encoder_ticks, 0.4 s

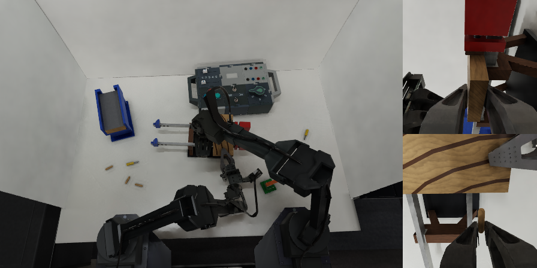R joints 44 24 3 -1 63 140, 313 20 138, 0 1 -100, -100 7 0, 6. L joints -79 49 15 -88 -90 115, 289 -56 108, 98 19 0, 0 1 -100, 16. Camera -20 32 1017, 39 -1 -92, -4 -100 -1
2552,2318,2087,2033,2762,3644,6,1154,2606,2220,1048,1025,3354,16

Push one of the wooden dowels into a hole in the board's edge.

2549,2315,2097,2035,2760,3641,0,1154,2606,2220,1048,1025,3354,0
